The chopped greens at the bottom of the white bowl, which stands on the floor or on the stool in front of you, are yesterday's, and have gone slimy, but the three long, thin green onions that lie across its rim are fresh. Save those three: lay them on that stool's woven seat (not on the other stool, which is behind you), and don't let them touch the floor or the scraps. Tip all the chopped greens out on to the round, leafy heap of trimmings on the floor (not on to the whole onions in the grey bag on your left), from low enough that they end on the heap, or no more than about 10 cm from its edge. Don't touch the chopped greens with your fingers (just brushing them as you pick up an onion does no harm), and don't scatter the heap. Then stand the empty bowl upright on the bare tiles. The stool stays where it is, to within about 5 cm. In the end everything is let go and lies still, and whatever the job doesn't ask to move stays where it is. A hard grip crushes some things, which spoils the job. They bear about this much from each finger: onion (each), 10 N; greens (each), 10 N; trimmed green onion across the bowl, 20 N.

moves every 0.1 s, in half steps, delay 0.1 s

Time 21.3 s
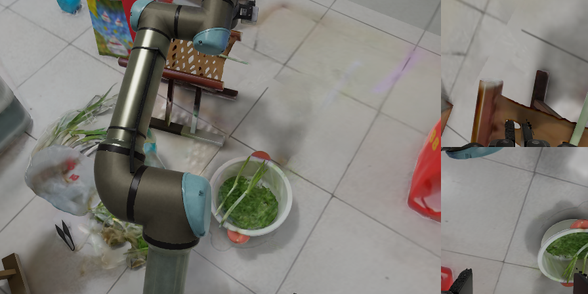C560 R546678272518588545406502533088 L504701458504594535489535407008

hold
hold
L500494500
L500494500
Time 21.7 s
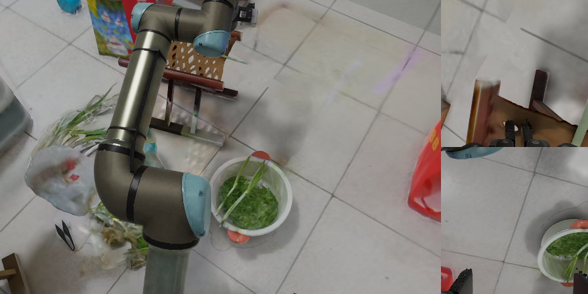C560 R546678272518588545406502533088 L504702458504594535489535407008

L500496500
hold
hold
L500492500500500500517
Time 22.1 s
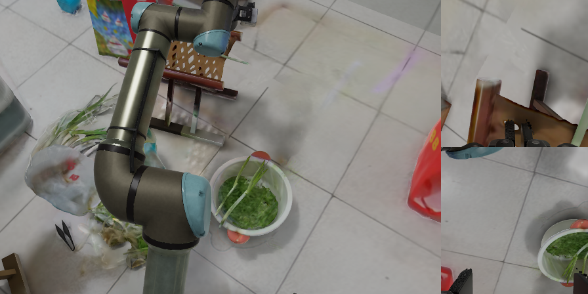C560 R546678272518588545406502533088 L504701458504593535489536407008

L502484499500500500517
L508472486500506500517
L511470472500510500500
L523478446500520500500
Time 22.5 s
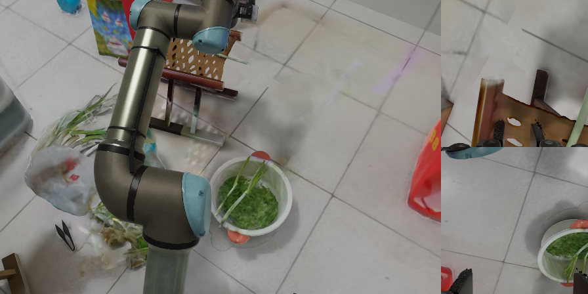C560 R546678272518588545406502533087 L504697456505593535486535407025

L529486433500524500500
L534500425500528500500
L532500426500528500500
L529520447500522500500
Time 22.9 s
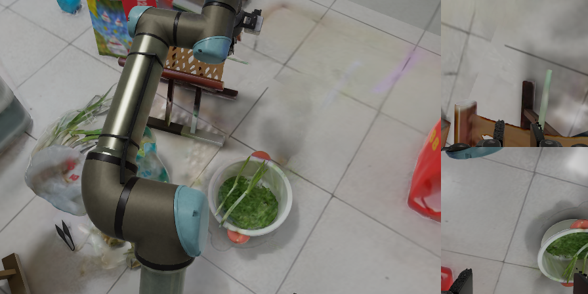C560 R546678272518588545406502533088 L509696444510593534472536411025

L525534471500516500500
L517542497500506500500
L510538505
L507526508
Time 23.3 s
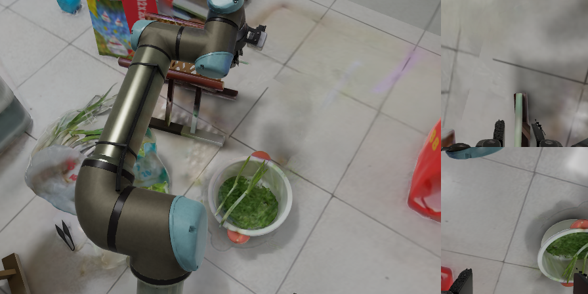C560 R546678272518588545406502533088 L513701440512593534467536413025

L504524507
L504512502
L501508502
L502504499
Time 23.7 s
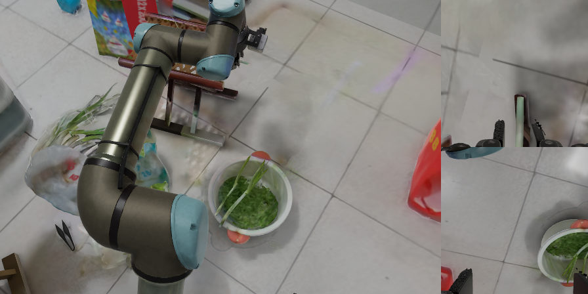C560 R546678272518588545406502533088 L513703441512593534467536413025

L500504500
L500504500
hold
hold
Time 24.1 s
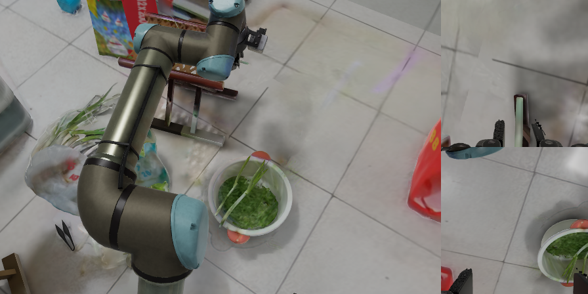C560 R546678272518588545406502533087 L513704441512593534467536413025

hold
L500502500499500498482
L500502500499500498482
L500500500500500500482
hold
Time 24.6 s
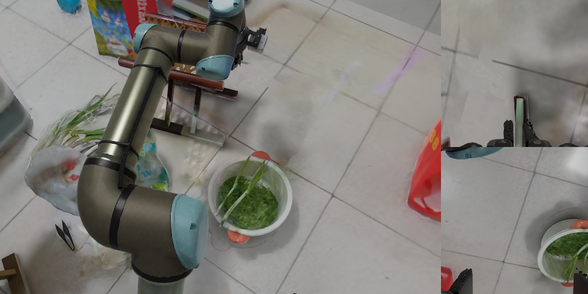C560 R546678272518588545406502533088 L513704441513593533467536413007

hold
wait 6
L500494500
L500490500
L500476500
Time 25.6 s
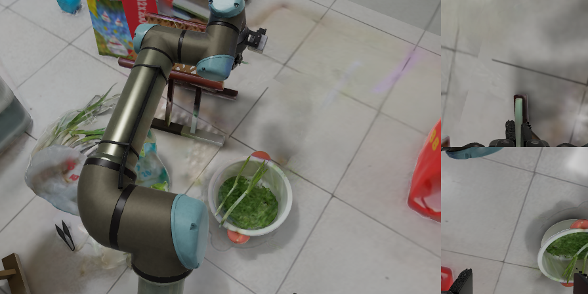C560 R546678272518588545406502533088 L513703441512593533467536413007

L500466500
L501466502
L501476502
L501490502
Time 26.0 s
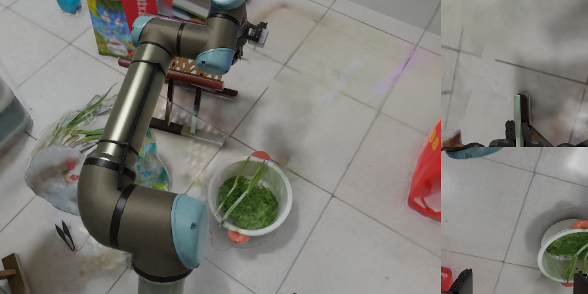C560 R546678272518588545406502533088 L513698441512593533466536413007

L500496500
hold
hold
L500500500500500500515
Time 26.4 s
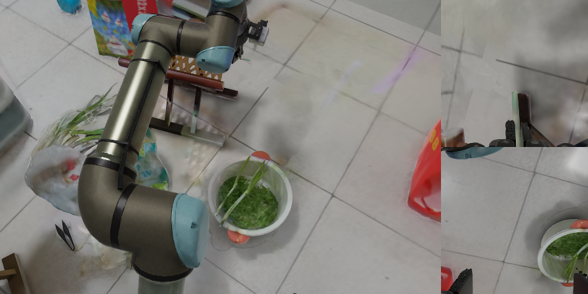C560 R546678272518588545406502533087 L513697441512593533466536413007

L500500500500500500515
L501504502500500500515
L502508503
L502520508
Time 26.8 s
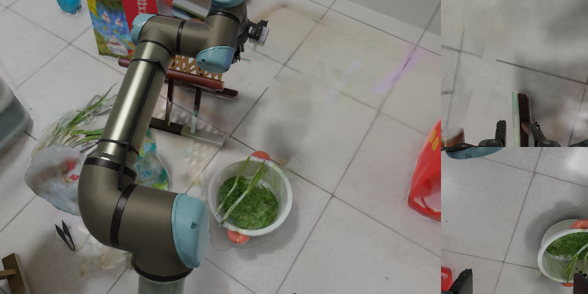C560 R546678272518588545406502533087 L513698442512593534466536413022

L503528510
L503534512
L505534511
L503532510
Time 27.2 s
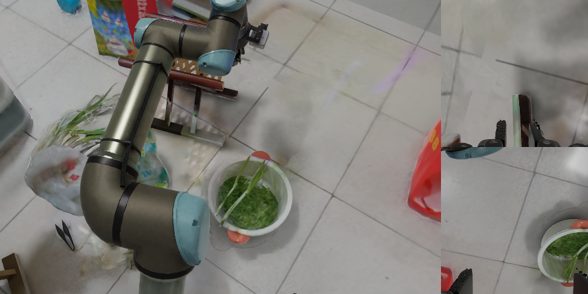C560 R546678272518588545406502533087 L514703443512593534466536413022

L503526510
L501518506
L500512504
L499504503
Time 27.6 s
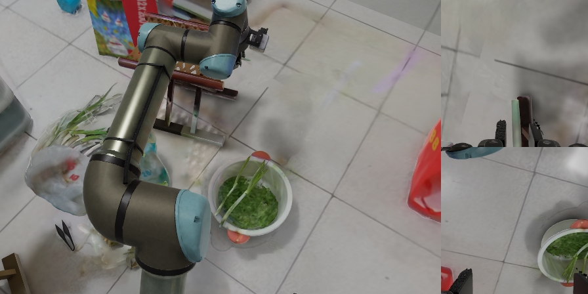C560 R546678272518588545406502533087 L514707444512593533466536413022

hold
hold
hold
hold
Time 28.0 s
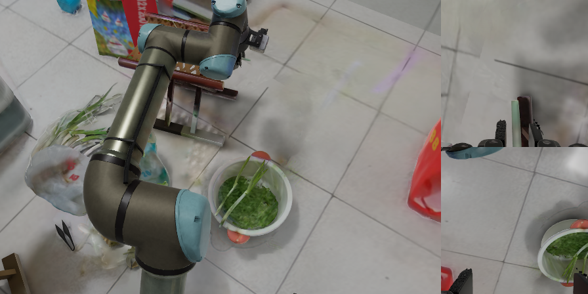C560 R546678272518588545406502533087 L514707445512593533466536413022

L500500500500500500485
L500500500500500500485
L500500500500500500486
hold
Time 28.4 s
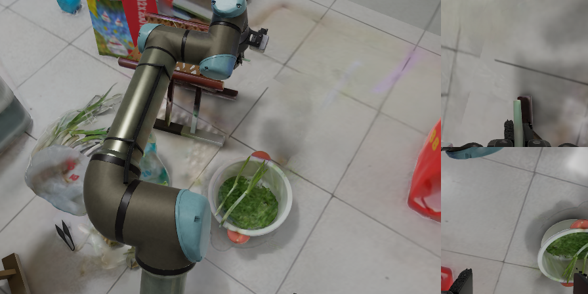C560 R546678272518588545406502533087 L514707445512593533466536413008

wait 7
L500494500
L500486500
L500470500
L500458500
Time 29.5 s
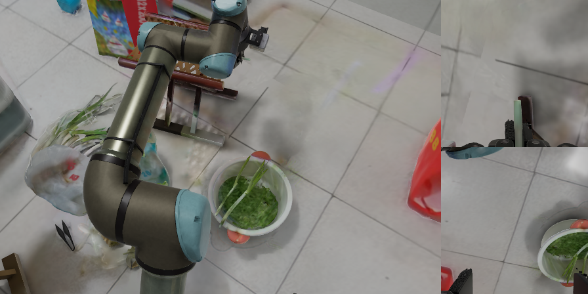C560 R546678272518588545406502533087 L514705445512593533466536413008

L500460500
L500468500
L500486500
L500494500
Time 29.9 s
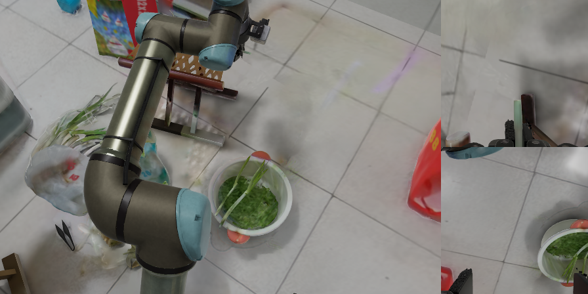C560 R546678272518588545406502533087 L514698445512593534466536413008

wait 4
L496500505499498498500
L494498509499496498500
L483498522498488497500
L477498531498484497500
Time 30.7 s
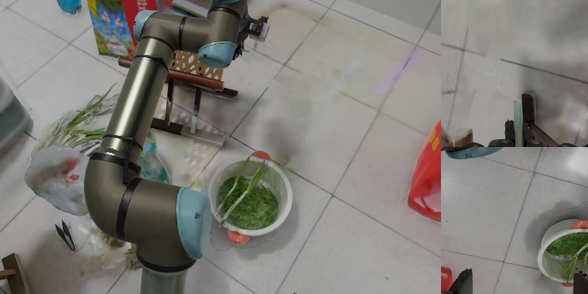C560 R546678272518588545406502533087 L514698446513593533469535412008

L465498542499478494500
L462498544499476494500
L463502543497476495500
L469504538498480497500
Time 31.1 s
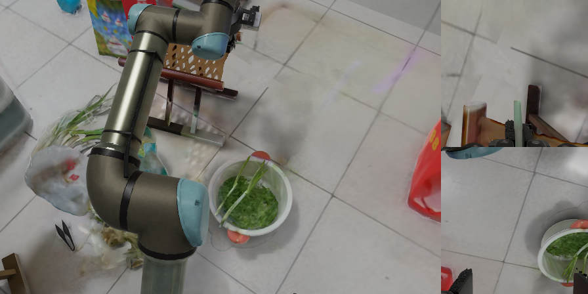C560 R546678272518588545406502533087 L507698454511593534483535408008

L479512527499486498500
L483516518499490498500
L492516510
L494512506
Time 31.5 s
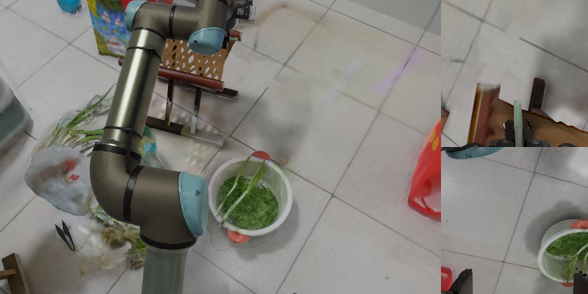C560 R546678272518588545406502533087 L504700458509594534490534407008

L499506503
hold
hold
hold
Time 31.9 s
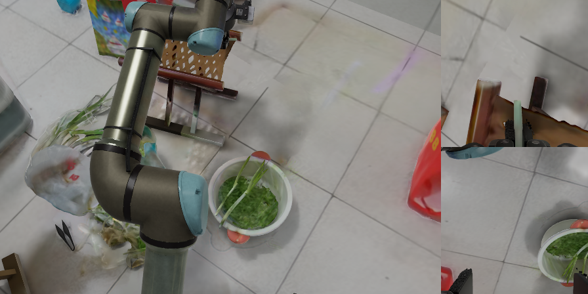C560 R546678272518588545406502533087 L504701458509594534490535407008

hold
L500500500500500500515
L500500500500500500515
L499498498500500500515
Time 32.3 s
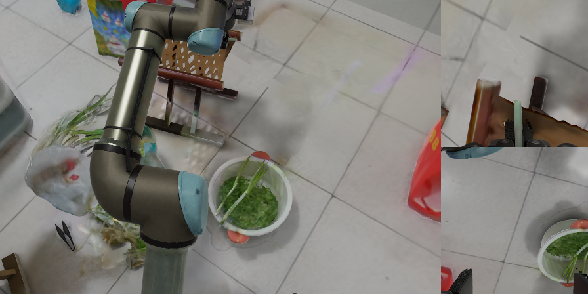C560 R546678272518588545406502533087 L504701458509594534490534407020

hold
L498486497
L499470494
L498436478500506500500
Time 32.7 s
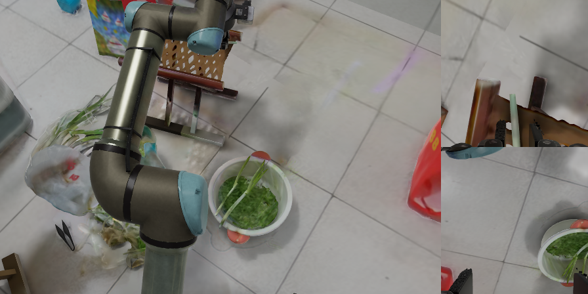C560 R546678272518588545406502533087 L504699457509594534491534407023

L500416462501512502500
L507418419500534507500
L514434384499552510500
L519458355497568514500
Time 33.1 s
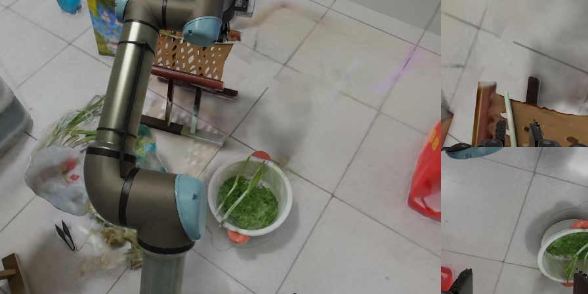C560 R546678272518588545406502533087 L504687445512594531473533410023

L520464356498568513500
L521486361497568514500
L520506368497568514500
L517532375497570514500
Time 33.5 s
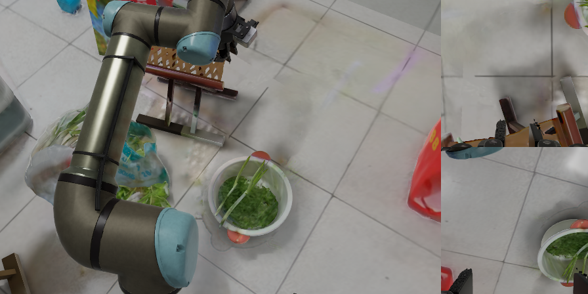C560 R546678272518588545406502533087 L508683420516596523435527429023

L515546378498570513500
L516564387498568513500
L515574390497568514500
L515590395498570515500
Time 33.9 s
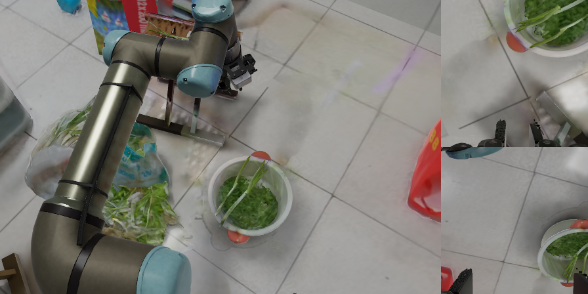C560 R546678272518588545406502533087 L510694399516598514409520463023

L512598397498570515500
L512606401498570513500
L511608402497568514500
L512612404497568514500
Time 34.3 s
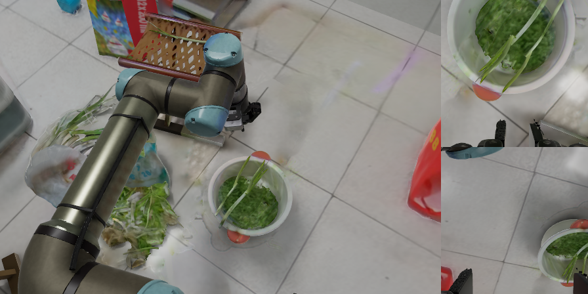C560 R546678272518588545406502533087 L512713381512599506401511506023

L512612401498568515500
L512606408498566513500
L511598414497562511500
L508580432498550508500
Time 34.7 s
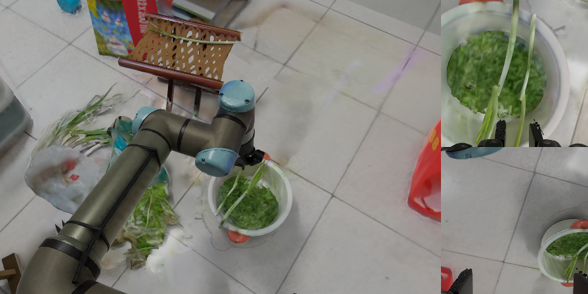C560 R546678272518588545406502533087 L514733364505600501411504546023

L505566443498540508500
L503542463500526507500
L503528475500518504500
L503512489501508502500
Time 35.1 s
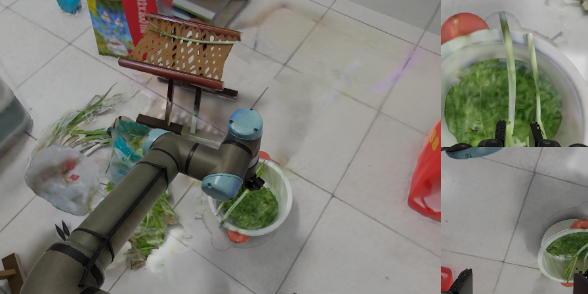C560 R546678272518588545406502533087 L515742356500600500422500562023

L501506495
hold
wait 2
L499512498
L499526498
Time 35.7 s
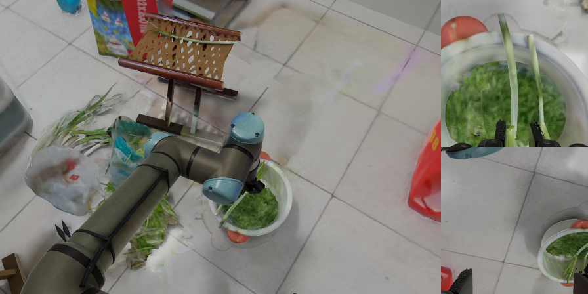C560 R546678272518588545406502533087 L515743356500600500423500563023

L501556497
L501580497
L500588496
L498582497
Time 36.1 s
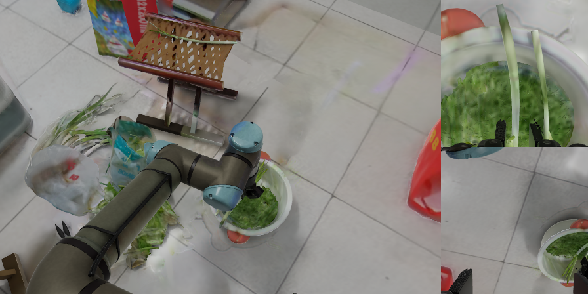C560 R546678272518588545406502533087 L515755355500600500423500563023

L499564498
L500556500
L500536500
L499526498
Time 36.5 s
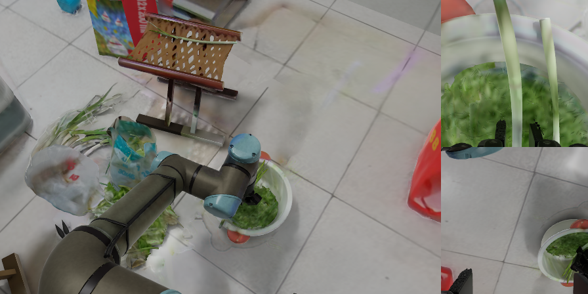C560 R546678272518588545406502533087 L515765355500600500423500563023

L499512498
L499506498
hold
hold
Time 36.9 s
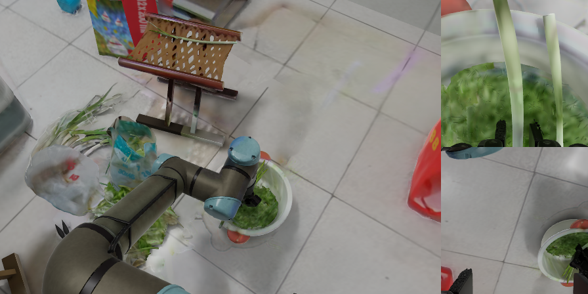C560 R546678272518588545406502533087 L515766355500600500423500563023

L500502500498498501486
L500502500498498501486
L500502500500500500486
hold
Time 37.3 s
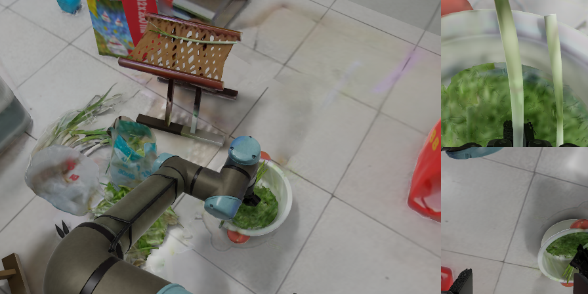C560 R546678272518588545406502533087 L515766355500600500422500563009

hold
hold
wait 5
L501486502
L500474500
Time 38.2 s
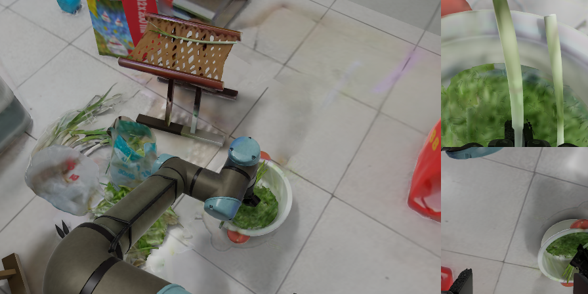C560 R546678272518588545406502533087 L515766355500600500422500563009

L500442500
L499418498
L500390500
L500384500
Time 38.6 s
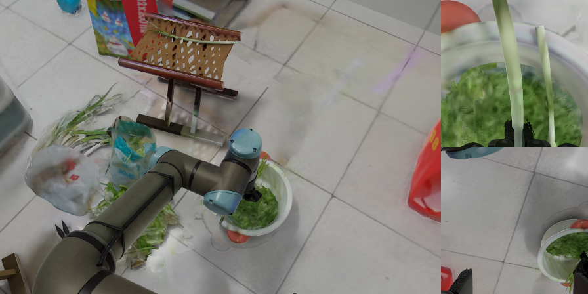C560 R546678272518588545406502533087 L515752355500600500422500563009

L500406500
L500436500
L499472498
L500488500
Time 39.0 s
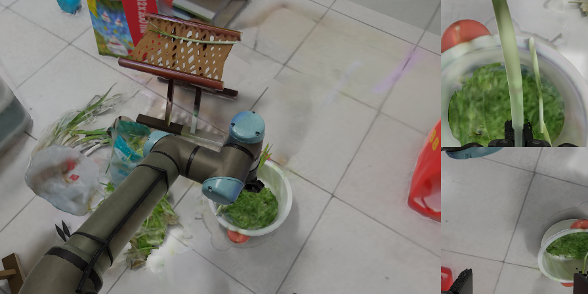C560 R546678272518588545406502533087 L515739355500600500422500563009

hold
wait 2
L498492504499494498500
L497482507499488498500
L492452521501470495500
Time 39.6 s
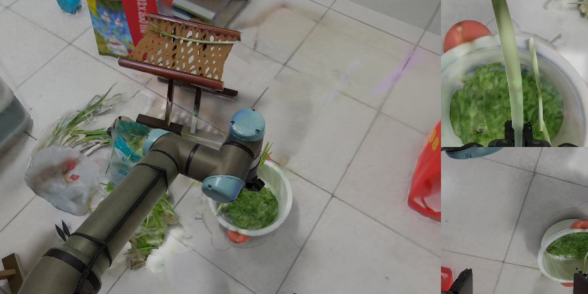C560 R546678272518588545406502533087 L515737356501600500421501561009

L490432530503460493500
L483408541504444491500
L484400543503440489500
L481392549504434488500
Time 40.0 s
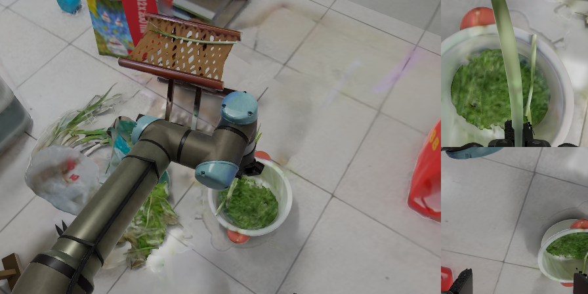C560 R546678272518588545406502533087 L513723362506600503406504534009

L481392549504434488500
L478396556504434488500
L476400561504434488500
L472410573504436488500
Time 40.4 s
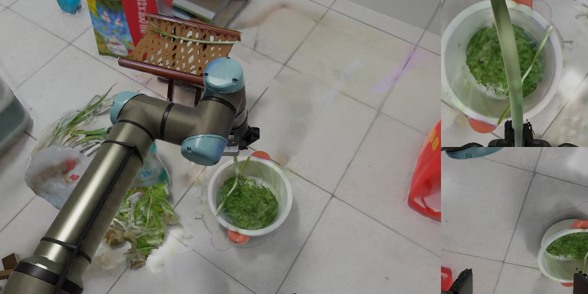C560 R546678272518588545406502533087 L509703372511599509401512493009

L467416581504434488500
L460428597504436488500
L457436606503434489500
L453454620503440489500
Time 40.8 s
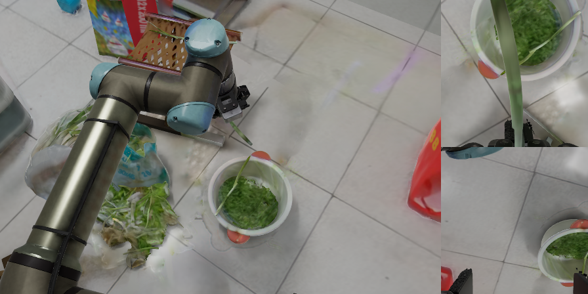C560 R546678272518588545406502533087 L503689388513598517413520455009

L450466626503442489500
L446488631504450491500
L446500634502456492500
L447514633500462493500
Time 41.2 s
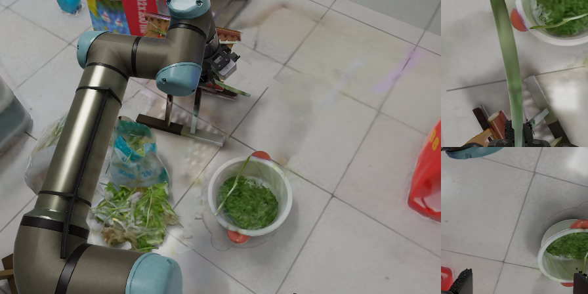C560 R546678272518588545406502533087 L494685412513596523434526429009

L446518634500464493500
L448522630501466495500
L447522628501468495500
L451524616501470495500
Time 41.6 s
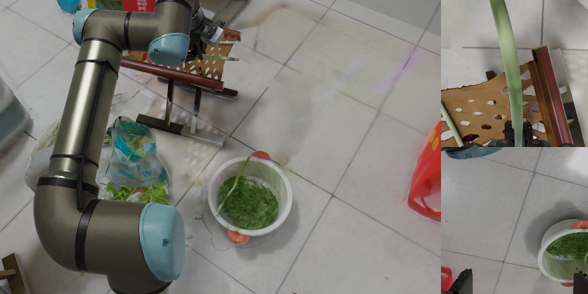C560 R546678272518588545406502533087 L484688436511596527452529417009

L453528608501472495500
L467538584501478497500
L472548569501482497500
L483552541499490498500
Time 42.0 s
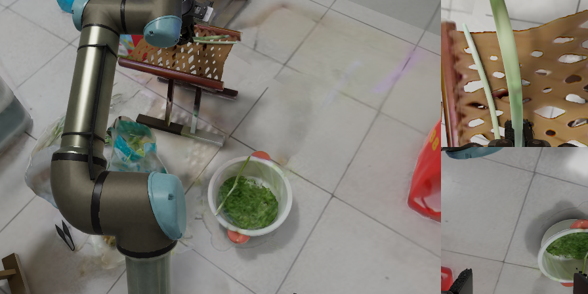C560 R546678272518588545406502533087 L478694452509595529465530411009

L486548527502494499500
L496536509
L496530505
L498510501
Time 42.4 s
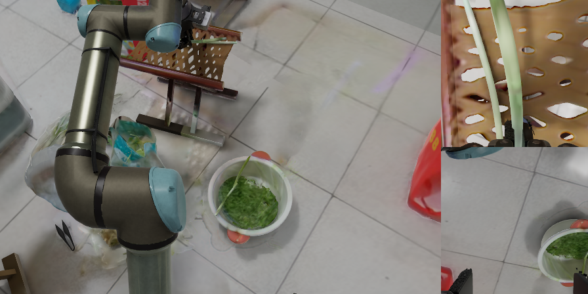C560 R546678272518588545406502533087 L476701456509595530468531411009

L498504501
hold
hold
hold
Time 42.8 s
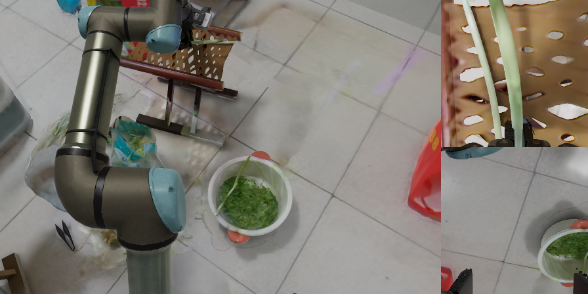C560 R546678272518588545406502533087 L476701456509595530468531411009

hold
L497500499498498501517
L499500498498500501517
L500500500500500500517
L502502499499500498505
